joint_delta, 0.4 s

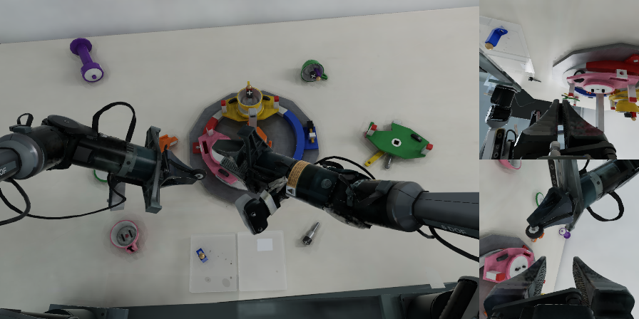R joints 47 94 -34 -13 -35 -76, 264 35 171, 51 79 -33, 26 22 94, 37. L joints -1 101 -44 -65 58 -61, 252 106 115, -2 -75 -66, 98 11 -15, 7. Camera 2 0 695, 43 2 -90, -4 -100 -4

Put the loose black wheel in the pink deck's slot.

R447393530511588621499 L453518455613477501493
